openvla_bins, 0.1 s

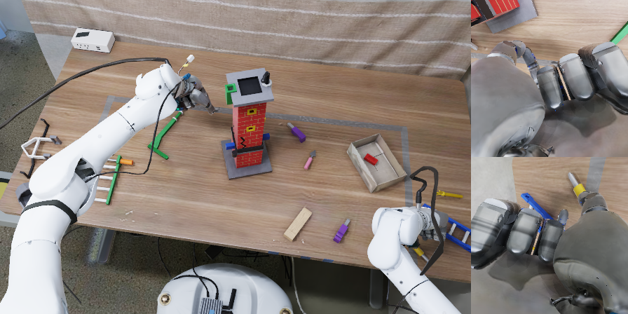R 512 235 1078, 33 81 49, -81 51 -29, 26, tips -48 -145 233, -46 -177 233, -20 -143 135, 1 -143 131, 21 -149 124. L -66 -134 1164, 43 72 54, -37 -41 83, 0, tips -57 161 212, -58 167 214, -32 149 122, -11 151 120, 9 156 112. Camera 1116, 0 -48 -88

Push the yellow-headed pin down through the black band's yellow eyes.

129 128 128 128 129 129 76 128 128 128 128 128 128 128 128 128 128 128 128 128 128 128 128 128 128 128 128 128 0 128 128 128 128 128 128 128 128 128 128 128 128 128 128 128
